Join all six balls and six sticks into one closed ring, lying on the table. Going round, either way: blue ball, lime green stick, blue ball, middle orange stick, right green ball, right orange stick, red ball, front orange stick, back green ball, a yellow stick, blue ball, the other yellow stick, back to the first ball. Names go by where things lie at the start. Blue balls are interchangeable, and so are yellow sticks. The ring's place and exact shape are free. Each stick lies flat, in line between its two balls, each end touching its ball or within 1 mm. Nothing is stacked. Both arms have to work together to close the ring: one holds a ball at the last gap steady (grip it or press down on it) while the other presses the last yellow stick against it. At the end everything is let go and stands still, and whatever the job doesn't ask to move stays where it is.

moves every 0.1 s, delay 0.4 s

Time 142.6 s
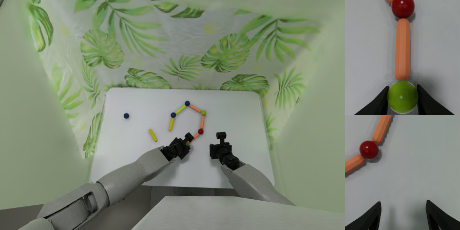C568 R558732301494579560600500509054e611639185 L519744304548578540565499424034e424641223 E500566

hold
hold
L501498500
hold
hold
hold
hold
L500499501
L501499501
L502499502
L502499502
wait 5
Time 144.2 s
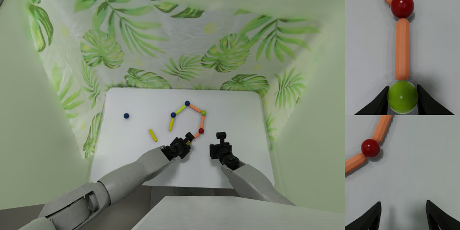C568 R558732301494579560600500509054e611639185 L520743305549577541565499424034e425641224 E500566

hold
L500499500
L501499500
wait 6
L500499500500500500523
L500499500500500500523
L500499500500500500517
hold
hold
hold
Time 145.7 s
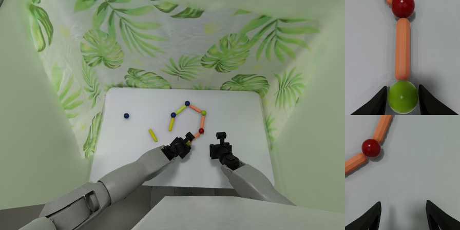C568 R558732301494579560600500509054e611639185 L520744305548578540565499424046e425642224 E500566

hold
L496485498
L493471496
L481466502504494498500
L464474510506487497500
L457490508505487497500
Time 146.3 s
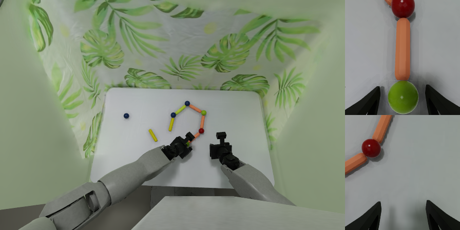C568 R558732301494579560600500509054e611639185 L521743304548578540564499424055e423641223 E500566

L459501504504490498500
L463503505504491498500
L463502508504490498500
L460502511504489498500
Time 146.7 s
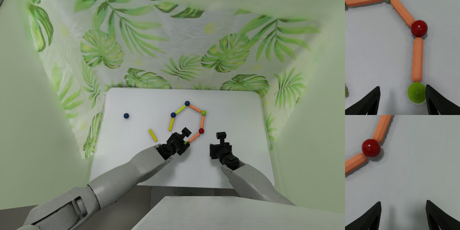C568 R558732301494579560600500509054e611639185 L512731310546572552573502432055e417639219 E500566

L462502510504490498500
L463502509504491498500
L462502509504490498500
L463502509504490498500
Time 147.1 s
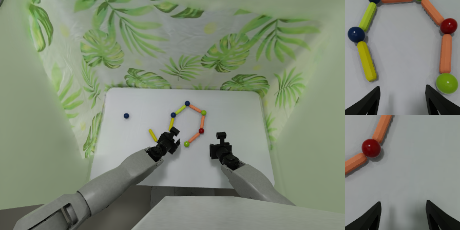C568 R558732301494579560600500509054e611639185 L499731314542566562581503442055e412637214 E500566

L463502509504490498500
L462501509505490498500
L464501509504491498500
L463502510504490497500
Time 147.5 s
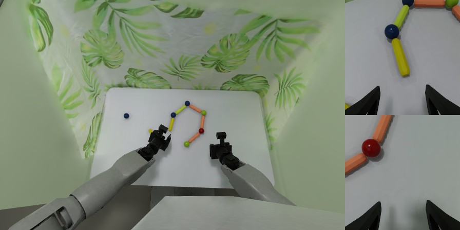C568 R558732301494579560600500509054e611639185 L488731319537561570587503451055e410636212 E500566

L461501512505489497500
L467501509504491498500
L468502508504491498500
L466500510505490497500
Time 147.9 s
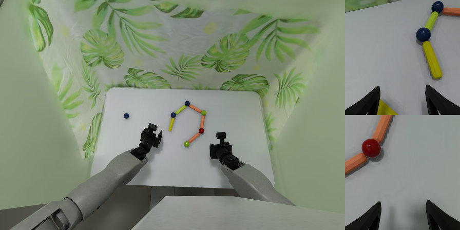C568 R558732301494579560600500509054e611639185 L474731324529554579593502464055e410636209 E500566

L467501509504490497500
L467500510502494499500
L467499512
L464498514
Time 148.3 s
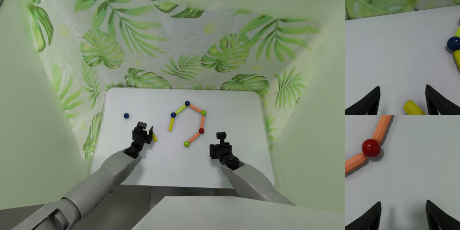C568 R558732301494579560600500509054e611639185 L460731330520547586597501477055e410636209 E500566

L458495517
L455495518
L461497515
L467498512
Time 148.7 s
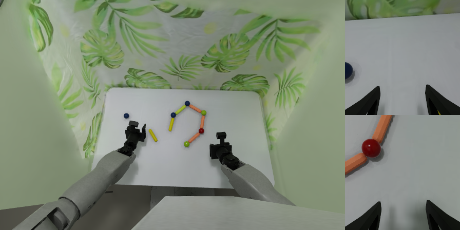C568 R558732301494579560600500509054e611639185 L450732333517545587598499481055e409635210 E500566

L473497510
L476497509
L479496508
L482496507
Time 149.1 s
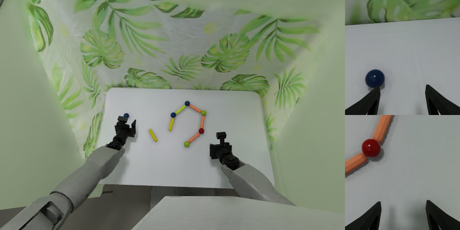C568 R558732301494579560600500509054e611639185 L436732339517545588598500481055e406634213 E500566

L485497505
L489497504
L494500502
L498502502
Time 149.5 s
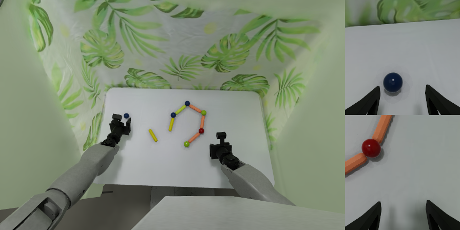C568 R558732301494579560600500509054e611639185 L430731342517545588598500481055e406633215 E500566

L501503503500500500500
L504502503
L504501503
L502501502
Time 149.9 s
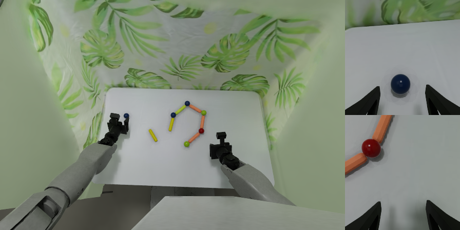C568 R558732301494579560600500509054e611639185 L426732343516545588598501482055e406633217 E500566

hold
hold
L500498501
hold
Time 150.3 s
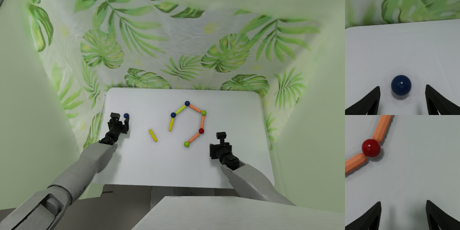C568 R558732301494579560600500509054e611639185 L427733344516545588598500482055e407634218 E500566

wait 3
L501506504
L501512507
L502513509
L504506507
L502505506
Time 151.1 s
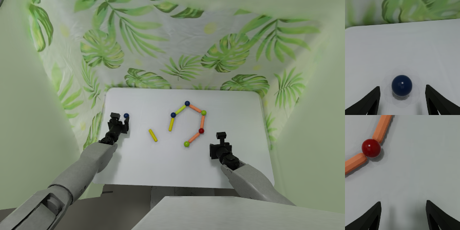C568 R558732301494579560600500509054e611639185 L427734344516545588598500482055e409634219 E500566

L500506504
L498507504
L502505504
L502504504
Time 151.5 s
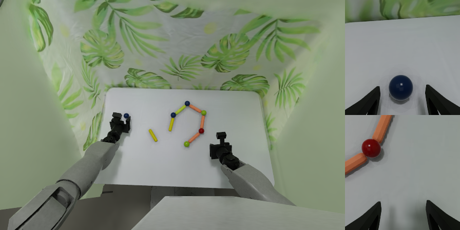C568 R558732301494579560600500509054e611639185 L428738346516545588598500482055e413636223 E500566

L502504504
L501504503
L501502502500501500471
L500499501500501500471
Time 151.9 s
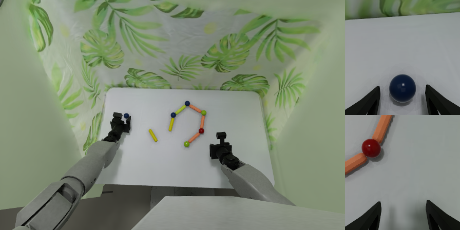C568 R558732301494579560600500509054e611639185 L428741348516545588598500482055e416637226 E500566

L498498501500500500483
L498499500500499500493
L498498500500499500493
L499498500500500500493
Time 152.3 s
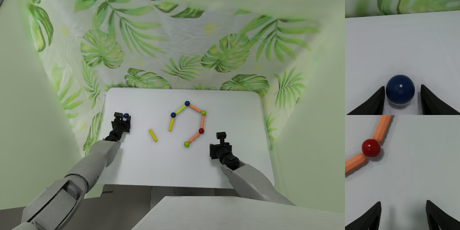C568 R558732301494579560600500509054e611639185 L429743349517545588598500481034e418638227 E500566

hold
L498499500
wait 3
R487499507500500500490
R474499515500500500490
R464498521500500500494
R462496523
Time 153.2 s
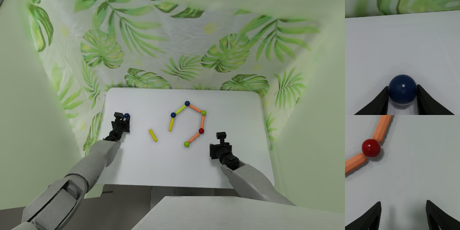C568 R558732301494579560600500509054e610640186 L428743349517545588598500481034e418638227 E500566

R465496521
R465497520
R464498516
R463498516
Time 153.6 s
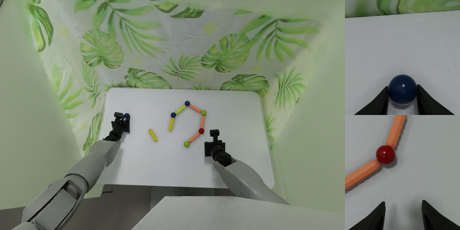C568 R547733307494580560600500509044e603643191 L428743349517545588598500481034e418638227 E500566

R462497515
R462497513500497500500
R461497511499494500500
R462498511499492500500
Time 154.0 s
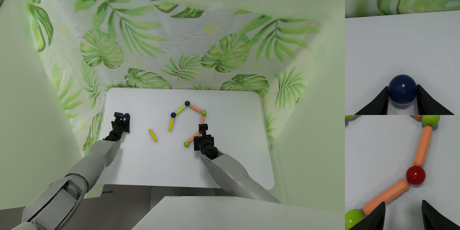C568 R534733313494580560600500509044e593647197 L428743349517545588598500481034e418638227 E500566

R477497509500495500500
R477496507500495500500
R470498504499493500500
R463500503498491499500
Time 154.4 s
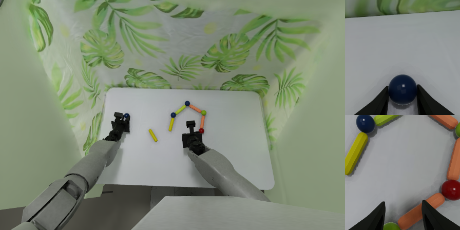C568 R519733317490580559599500516044e585649203 L428743349517545588598500481034e418638227 E500566

R460497504499491500500
R460495504499490500500
R462496502499491499500
R463497500499491499500
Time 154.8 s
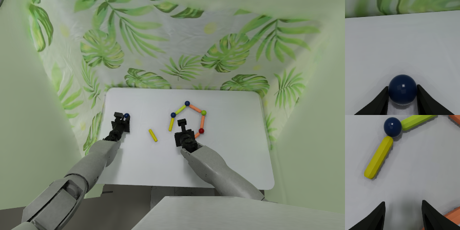C568 R508734318486582556597500524044e580649209 L428743349517545588598500481034e418638227 E500566

R462498496499491500500
R463498494499491500500
R478498498499495500500
R482497498499495499500
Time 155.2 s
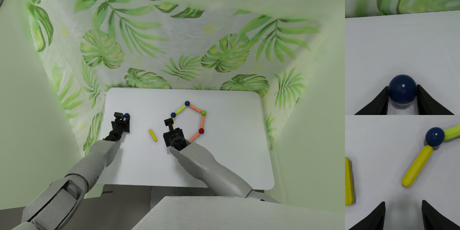C568 R493733318479582553593500537044e574649215 L428743349517545588598500481034e418638227 E500566

R482498497500495499500
R481499496500495499500
R483499496499496500500
R484497496499496500500
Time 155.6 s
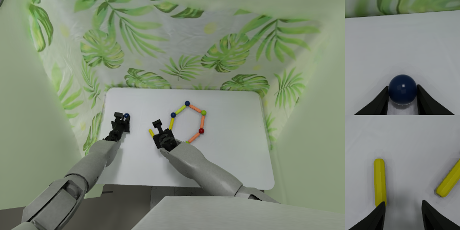C568 R481732316474583549589501545044e569649219 L428743349517545588598500481034e418638227 E500566

R489497499
R492498500500498500500
R494499498
R496501501
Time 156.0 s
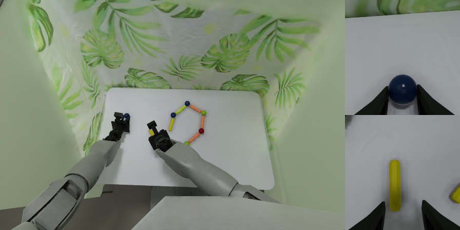C568 R475732313472584547586501551044e567649221 L428743349517545588598500481034e418638227 E500566

R498504504
R498503504
R498501503
R498501502
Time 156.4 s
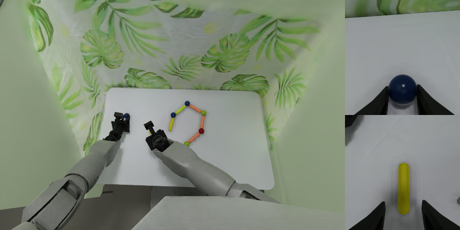C568 R472733313471584546585501552044e565648222 L428743349517545588598500481034e418638227 E500566

hold
hold
hold
R499498501
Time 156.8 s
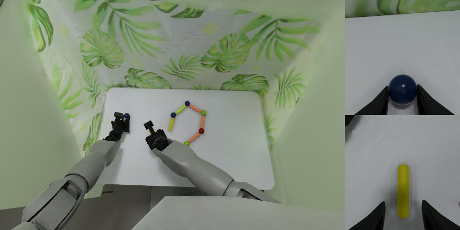C568 R472734314471584546585501552044e564648223 L428743349517545588598500481034e418638227 E500566

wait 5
R498506504
R496512507
R495513509
R495508509
R496506506
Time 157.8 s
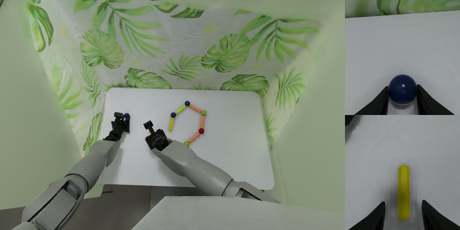C568 R471735315471584546585501552044e563648224 L428743349517545588598500481034e418638227 E500566

R497506503
R498507502
R499507501
R499504502e500497508
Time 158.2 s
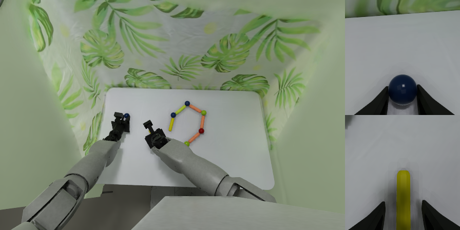C568 R470740318471584546585501552044e559647227 L428743349517545588598500481034e418638227 E500566

R499503502e501497509
R500503504
R503502505501501500466
R501500502500500500466
